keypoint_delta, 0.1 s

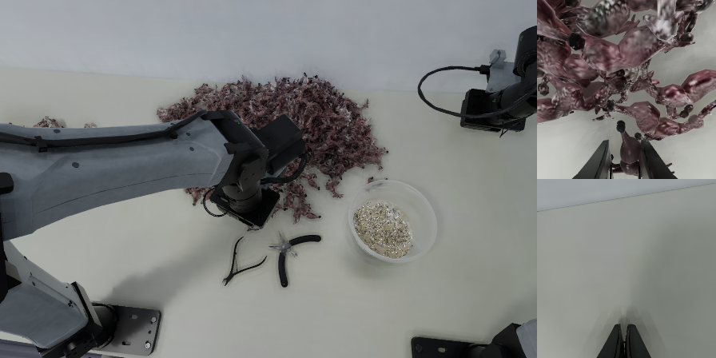R 401 534 361, 7 93 37, 98 1 -21, 5. L -63 535 161, -3 100 -5, 87 0 -49, 19. Camera 548, -4 91 40, 100 5 0

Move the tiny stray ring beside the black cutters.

R500483497505503491495502493 L497486500492500502501498498
